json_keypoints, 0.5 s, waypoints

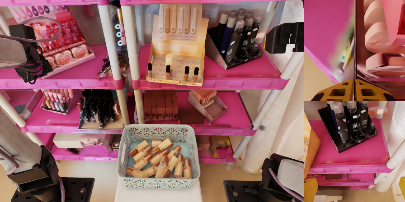R 276 -339 501, 83 0 -56, 0 -100 -1, 94. L 386 466 328, 56 50 -66, 65 -76 -1, 2. Camera -168 -4 740, 70 4 -71, 3 -100 -3
{"right": {"points": [175.7, -339.1, 567.2, 275.4, -281.4, 500.9, 275.6, -395.8, 500.2]}, "left": {"points": [318.0, 406.6, 407.1, 392.9, 458.0, 327.9, 378.6, 474.6, 328.2]}}

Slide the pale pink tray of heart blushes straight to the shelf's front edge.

{"left": {"points": [306.0, 480.6, 405.0, 395.5, 495.2, 325.8, 390.2, 514.5, 325.9]}}
